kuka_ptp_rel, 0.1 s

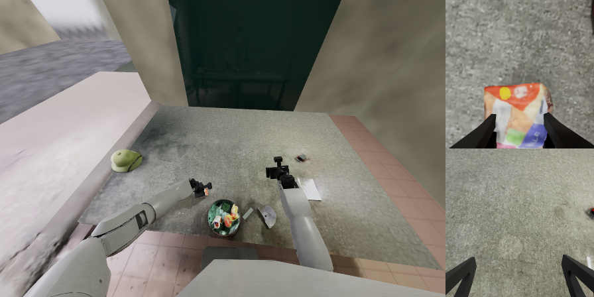R joints 6 -8 1 98 1 -41 0, 590 -278 294, 78 -7 -63, 3 -99 15, 89. L joints 30 34 -71 -56 5 16 39, 507 221 42, 6 -29 -96, -97 -23 1, 39. Torso joints -65. Base. Camera 158 60 1028, 63 1 -77, 1 -100 0

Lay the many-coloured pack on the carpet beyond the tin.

R: GRIP(89.6)
L: PTP_REL {A1 -0.06, A2 -0.55, A3 -0.18, A4 0.82, A5 -0.03, A6 -0.67, A7 -0.04}
L: GRIP(0.0)
